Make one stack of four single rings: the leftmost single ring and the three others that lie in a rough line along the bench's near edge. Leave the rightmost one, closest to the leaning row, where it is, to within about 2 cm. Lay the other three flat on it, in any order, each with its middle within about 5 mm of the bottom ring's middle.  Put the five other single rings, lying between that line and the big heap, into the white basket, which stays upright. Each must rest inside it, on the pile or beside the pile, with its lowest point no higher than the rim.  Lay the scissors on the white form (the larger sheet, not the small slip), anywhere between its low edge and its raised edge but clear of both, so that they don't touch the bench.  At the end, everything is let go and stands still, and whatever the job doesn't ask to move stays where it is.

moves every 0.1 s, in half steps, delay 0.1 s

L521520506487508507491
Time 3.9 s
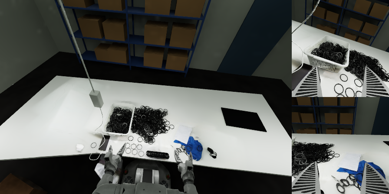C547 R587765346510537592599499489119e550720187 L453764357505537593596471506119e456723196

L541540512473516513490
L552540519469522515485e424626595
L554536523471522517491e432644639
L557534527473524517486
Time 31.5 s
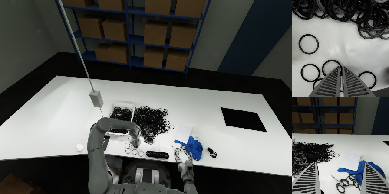C547 R587765346510537592599499489119e550720187 L487816372499600500594501465005e446664345

L474384526503518508495e478436478
L469380533503522512495e482438476
L463386530503522512496
L455418538503520510496
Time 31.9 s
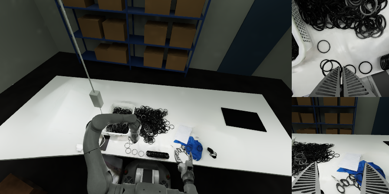C547 R587765346510537592599499489119e550720187 L481792376492600501588507452005e443652340

L450446547503518510496
L448464543501516510496
L468478525501510506496
L466490525500508504495
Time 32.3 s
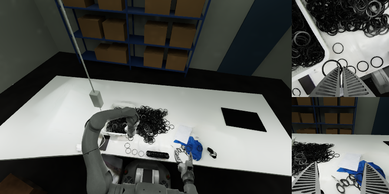C547 R587765346510537592599499489119e550720187 L472785384486599504582513444005e442648339

L453496536501510506496
L442500542499512506496
L462502524498508504496
L460504522498508504496
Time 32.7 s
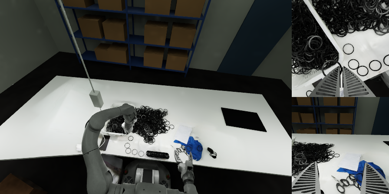C547 R587765346510537592599499489119e550720187 L463783392483598506576517438005e441649339

L451502535499512506496e508500501
L441502536499510506496e514498503
L464496527500508504495
L465496531500510504495
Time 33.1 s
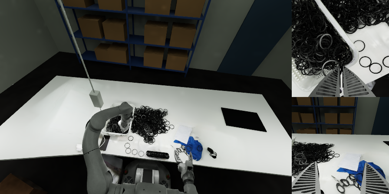C547 R587765346510537592599499489119e550720187 L453784399479597508570520432005e442651340

L451500539501512506495
L449502537501512506496e522496502
L462504524498508504496e528490501
L483500534502506502495
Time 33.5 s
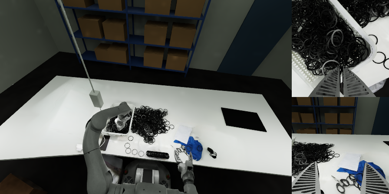C547 R587765346510537592599499489119e550720187 L442785405475596509563523426005e444651341

L483512530
L480520520
L485518513500502500495
L489514511
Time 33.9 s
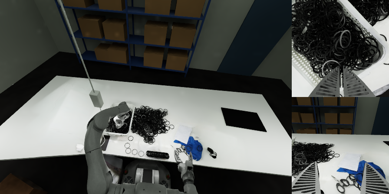C547 R587765346510537592599499489119e550720187 L439787410475596510562524426005e446653341

L491512509e516504503
L493510507e518502502
L503502510
L501502510
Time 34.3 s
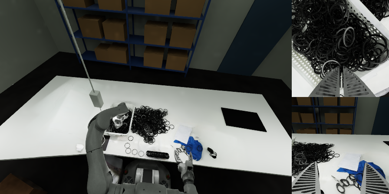C547 R587765346510537592599499489119e550720187 L436790411474596510562525425005e448654342

L497504508500502500495
L495508507
L498506504
hold
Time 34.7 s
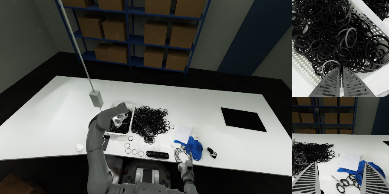C547 R587765346510537592599499489119e550720187 L435790413474596511561525425005e448655343

hold
hold
hold
L500500500500500500517
L500498500500500500517
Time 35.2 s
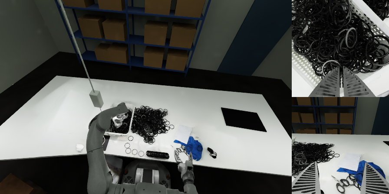C547 R587765346510537592599499489119e550720187 L435791413474596511561525425007e448655342

L524472476499488494513
L548446449499478488500
L549454443499478488500
L543478446499480492500
